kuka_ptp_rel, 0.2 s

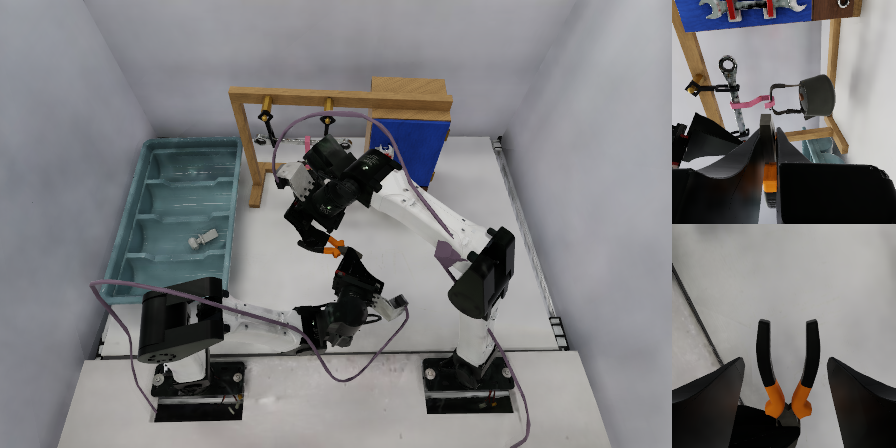R joints 47 108 111 -64 -18 -13, 259 40 230, 9 55 -83, 91 -38 -15, 68. L joints -81 98 44 40 -59 81, 221 -42 194, 92 -37 -12, -9 8 -99, 10. Camera -167 10 942, 53 -2 -85, -2 -100 1

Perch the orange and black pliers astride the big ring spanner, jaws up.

R: PTP_REL {A1 -0.25, A2 -0.34, A3 0.79, A4 -0.84, A5 -0.01, A6 -0.07}
R: GRIP(68.5)
L: GRIP(0.0)
